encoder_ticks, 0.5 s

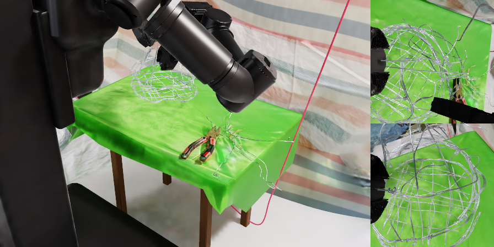R joints -34 -37 48 -120 -151 9 -73, 354 29 193, 7 57 -82, -36 -75 -55, 1. L joints -65 64 -66 -117 38 45 -52, 429 153 214, 6 -57 -82, -99 -12 1, 0. Camera -578 -798 755, 66 52 -54, 62 -78 0
1660,1623,2589,687,334,2153,1212,1,1309,2776,1292,720,2476,2565,1461,0

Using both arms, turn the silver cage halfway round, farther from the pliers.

1477,1652,2661,988,202,2526,1225,0,1389,2811,1418,596,2775,2754,1834,0
